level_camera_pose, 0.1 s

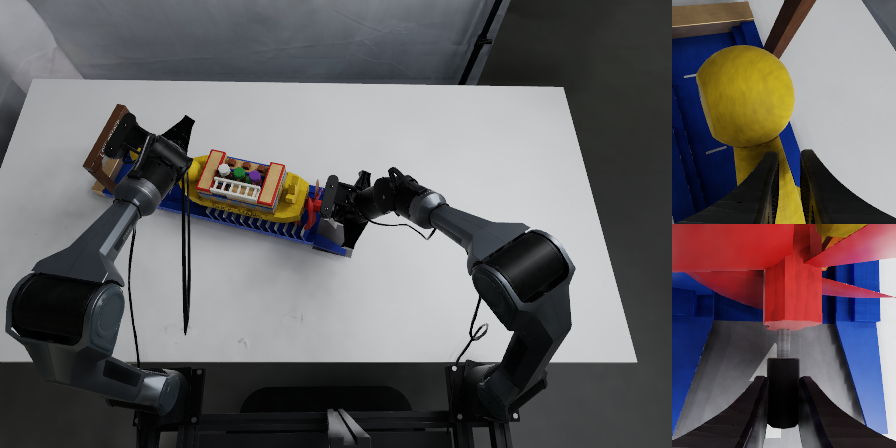R 30 804 354, -38 90 21, 23 -13 96, 16. L -323 704 443, -34 76 55, 53 -33 78, 12. Camera 851, 2 92 38, 100 -2 0
R507701339462590521523487596016 L419676361466576555553467578012

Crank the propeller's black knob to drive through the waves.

R507701339462590521523487596000 L418679361466577554554469578012
